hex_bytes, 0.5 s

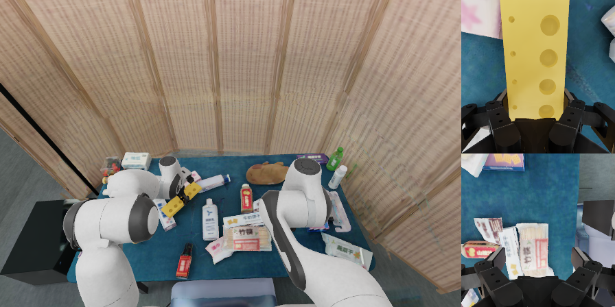R 198 806 383, 0 100 4, 2 4 -100, 85. L -277 1066 608, -1 100 0, 76 1 -65, 63. Camera 1118, -1 75 66, 100 1 0

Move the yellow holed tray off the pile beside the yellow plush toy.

8008008008008008000026DD85D518800800800B9D
